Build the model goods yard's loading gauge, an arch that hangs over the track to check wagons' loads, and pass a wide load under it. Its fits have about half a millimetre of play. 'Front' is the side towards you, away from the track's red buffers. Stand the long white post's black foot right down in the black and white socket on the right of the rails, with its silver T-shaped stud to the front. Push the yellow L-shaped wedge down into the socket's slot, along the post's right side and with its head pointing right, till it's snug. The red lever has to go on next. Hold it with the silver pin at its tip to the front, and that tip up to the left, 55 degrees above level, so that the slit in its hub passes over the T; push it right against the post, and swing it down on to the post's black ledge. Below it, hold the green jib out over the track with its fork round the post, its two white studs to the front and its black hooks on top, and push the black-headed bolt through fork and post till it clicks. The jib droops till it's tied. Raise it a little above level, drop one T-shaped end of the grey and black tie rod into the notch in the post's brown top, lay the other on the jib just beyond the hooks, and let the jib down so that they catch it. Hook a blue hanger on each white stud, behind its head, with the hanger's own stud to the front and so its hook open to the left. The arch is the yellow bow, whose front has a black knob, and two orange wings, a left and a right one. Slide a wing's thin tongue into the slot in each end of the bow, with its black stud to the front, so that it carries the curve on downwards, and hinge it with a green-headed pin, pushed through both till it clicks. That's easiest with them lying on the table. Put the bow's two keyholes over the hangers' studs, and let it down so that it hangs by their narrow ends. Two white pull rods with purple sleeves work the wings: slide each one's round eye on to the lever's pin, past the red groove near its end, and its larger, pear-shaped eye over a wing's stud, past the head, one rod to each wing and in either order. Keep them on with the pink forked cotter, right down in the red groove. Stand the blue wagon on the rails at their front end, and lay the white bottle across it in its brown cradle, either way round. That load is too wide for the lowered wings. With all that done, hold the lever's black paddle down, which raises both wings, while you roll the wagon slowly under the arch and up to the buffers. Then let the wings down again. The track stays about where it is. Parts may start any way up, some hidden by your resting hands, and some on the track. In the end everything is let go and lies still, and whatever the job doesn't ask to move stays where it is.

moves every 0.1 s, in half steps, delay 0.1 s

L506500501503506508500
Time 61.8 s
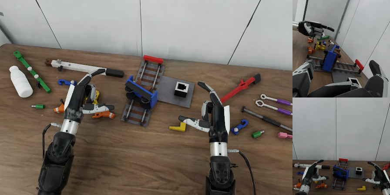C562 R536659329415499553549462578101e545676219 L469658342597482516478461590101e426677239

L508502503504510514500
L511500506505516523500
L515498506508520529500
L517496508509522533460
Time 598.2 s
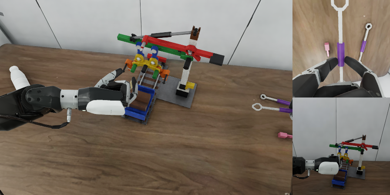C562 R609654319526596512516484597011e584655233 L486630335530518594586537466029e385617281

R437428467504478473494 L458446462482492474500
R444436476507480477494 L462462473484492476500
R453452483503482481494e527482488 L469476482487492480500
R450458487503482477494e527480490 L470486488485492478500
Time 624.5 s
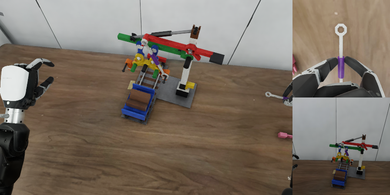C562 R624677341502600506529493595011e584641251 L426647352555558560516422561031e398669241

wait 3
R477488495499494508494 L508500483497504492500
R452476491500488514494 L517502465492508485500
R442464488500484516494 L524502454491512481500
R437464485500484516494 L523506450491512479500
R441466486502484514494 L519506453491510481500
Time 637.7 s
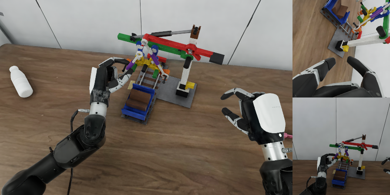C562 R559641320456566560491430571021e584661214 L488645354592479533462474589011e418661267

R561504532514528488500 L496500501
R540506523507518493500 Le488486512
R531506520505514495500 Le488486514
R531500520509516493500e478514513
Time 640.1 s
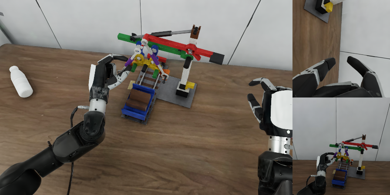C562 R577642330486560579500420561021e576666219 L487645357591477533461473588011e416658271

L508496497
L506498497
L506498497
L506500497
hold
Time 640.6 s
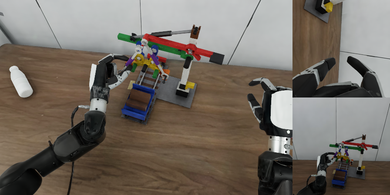C562 R577642330486560579500420561021e576666219 L487645357592477533462473588011e416658271

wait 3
L500500500
L500500500500502502492
L498500500
L498500502
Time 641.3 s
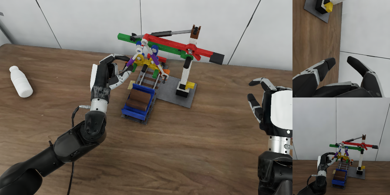C562 R577642330486560579500420561021e576666219 L488645357592477532462473589011e416658271

L496500503
hold
hold
hold
hold
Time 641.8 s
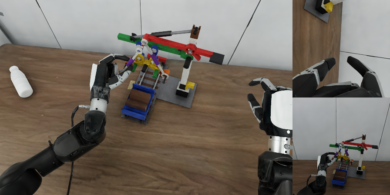C562 R577642330486560579500420561021e576666219 L488645357592477532463473589011e416658271

hold
L502498502
L505498505500498498492
L505498507
L505502509500498500492
L507500507
L507498507500496500492
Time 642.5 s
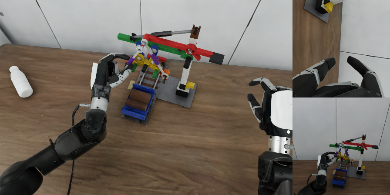C562 R577642330486560579500420561021e576666219 L488645358592477532462473588011e417657272

L505500509
L505500509
L506500511
L506502511
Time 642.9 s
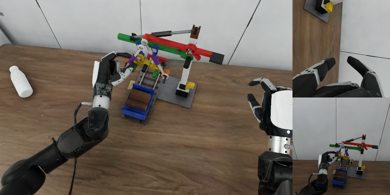C562 R577642330486560579500420561021e576666219 L489644360592477533461473588011e419657273

L506502511
L506504513
L508502513
L506502515
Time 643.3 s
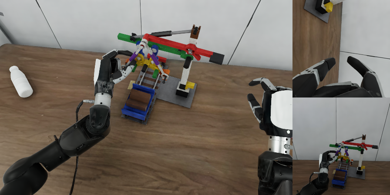C562 R577642330486560579500420561021e576666219 L490644362591477533461472588011e421656274

L506504513
L506502513
L503504508
L500500500
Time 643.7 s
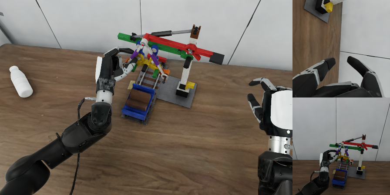C562 R577642330486560579500420561021e576666219 L491644364591477533461472588011e422655275

L500500500
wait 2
R508514501491502495500 L502502500500500500527
R516528502484502490500 L502500498500500500527
R526542500474504488507 L501500496500500500517
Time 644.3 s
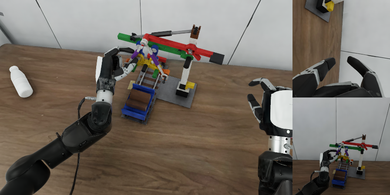C562 R578644330488563576498423564021e577665219 L491645364592477533461472588026e422655275

R536552499467508485507 L502500498500500500506
R544554496465510483505 L497500494
R547552491465510483500e515488504 L493502493
R553552486465512485500e511492505 L480504489
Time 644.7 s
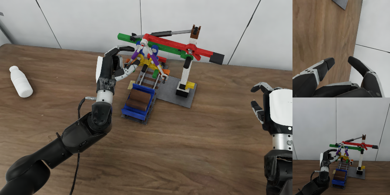C562 R586655329501580559494441580025e582662219 L492644363592477532462472588028e421655275

R556546482468514488500 L468510486
R535526489481510493500 L473510492
R538522484481510493500 L473510494e471498494
R547534477472512490500 L472508490e467498493
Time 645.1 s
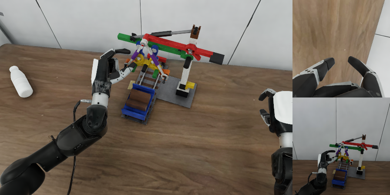C562 R593662327509589545497455589025e584660219 L487645362592477533461472588028e417656273

R538524482478510491500e499500506 L477506493
R541520478481512493500e495502507 L474486486508502503500
R544526471475514496500 L468466476515504504500
R535522477479512495500 L471470482512502502500
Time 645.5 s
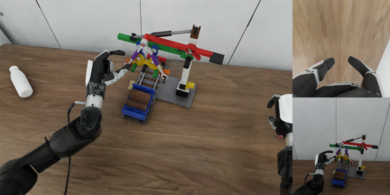C562 R601667323518594530502469595025e585659220 L483644360592477531463469588028e413655272

R539514476483512494500 L465466481515500504500
R542516470479514493500e503498506 L458456474521500507500
R544516467479514493500e499498506 L456454472522500509500
R538522472483514496500 L448460473524500513500
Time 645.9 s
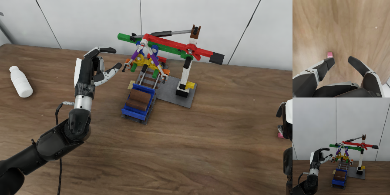C562 R609671317525596515510482598025e586658220 L477635355593477528465458583028e405654271

R536532471481514497500 L441462472529500516500
R525526476486510498500 L455478482518498512500e458496478
R516528486492506499500 L454494487516496516500e462498475
R512534488494504499500e484514498 L449500485521496521500
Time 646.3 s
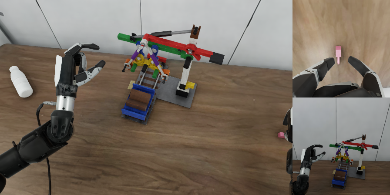C562 R615676313528596503516492598025e586658220 L467628351595482526469440573029e394650268

R509528491e482514501 L435506487522492527500
R499516494 L432508492521490531500
R498504498 L436510493517490534500
L438510493513488534500
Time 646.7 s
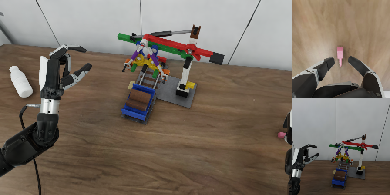C562 R616679312528596501518494598025e584659221 L456628349596497529479424561029e385647264

L440508490511486535500
L442506490509484535500e453474470
L446506490505484536500e456474472
L446508492503484534500
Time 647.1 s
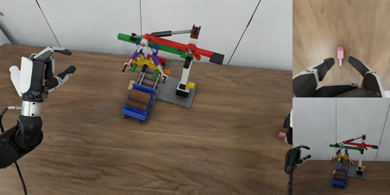C562 R616679312528596501518494598025e584659221 L446629348591515539490417555029e377642260

L449516495501484536500
L451526499499482536500
Re490506503 L456544504497482535500
Re490506503 L463552507496484531500
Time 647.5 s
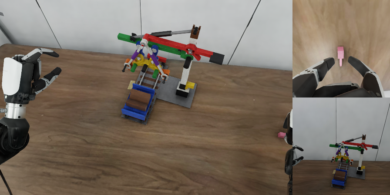C562 R617679312528596501518494598025e584660221 L435632348577537552505415553029e371637257

L477542505495488521500
L477538507494490517500
L479534507496490517500
L479532509494490517500
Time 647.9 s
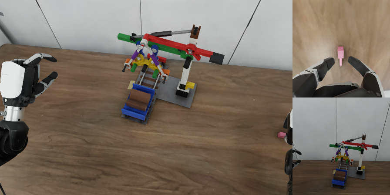C562 R616679312528596501518494598025e583660221 L432638350569546556511417555029e370637256

L485528506496492513500
L488518504497494508500e523566464
L488520502494492503500e527568464
L486524500494492499500
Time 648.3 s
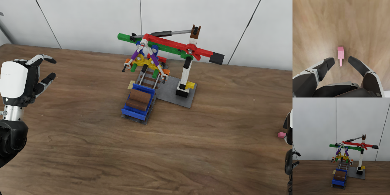C562 R616679312528596501518494598025e583660221 L429642351561554558517420557029e372642253

L488522500496494503500
L490520501497494507500
L490520503497494505500e520532483
L492518501496496503500
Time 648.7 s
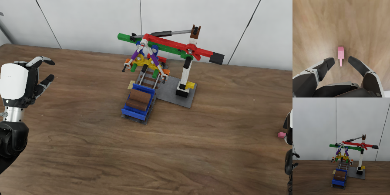C562 R616679312528596501518494598025e583660221 L427645352556557560517421559029e375649249

L496514501
L500506500e507510495
Le507510495
L502504498
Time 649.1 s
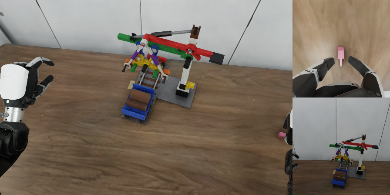C562 R616679312528596501518494598025e583660221 L426646352555558560517422560029e377651248

L502506498
L502504498
hold
hold
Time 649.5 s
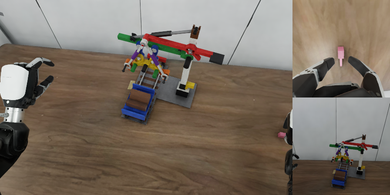C562 R616679312528596501518494598025e583660221 L426647352555558560517422561029e377651248

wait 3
R502514500
R504528499
R504534499
R504538497
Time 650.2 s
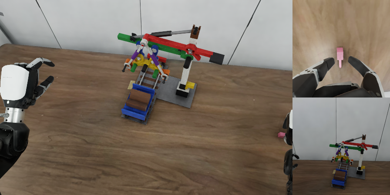C562 R617681312528596501518493598025e582661221 L426647352555558560517422560029e377652248

R502530498
R500524498
R498514500500500498488
R498508500500500498488
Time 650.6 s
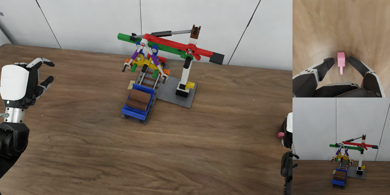C562 R618687311528596500519494598024e581662220 L426647352555558560517422560029e377652248

R496504503500500500481
R498504502500500500486
R500504502500500500493
R500504500500500500493
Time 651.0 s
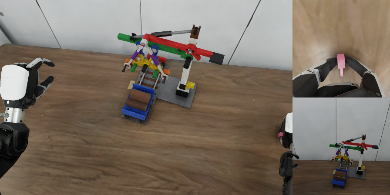C562 R617687312528596501518494598011e581662220 L426647352555558560517422560029e377652248

R500504500500500500493
hold
R498492500
R498482500
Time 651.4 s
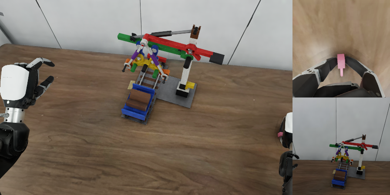C562 R617687312529596501518494598011e581662220 L426647352555558560517422560029e377652248

R499466494
R501452490
R503444490
R504444487
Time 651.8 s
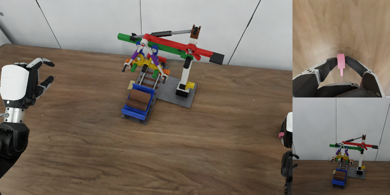C562 R616683310528596499518496598011e582661220 L426647352555558560517422560029e377652248

R505462491
R506480497
R504492497
R502494498
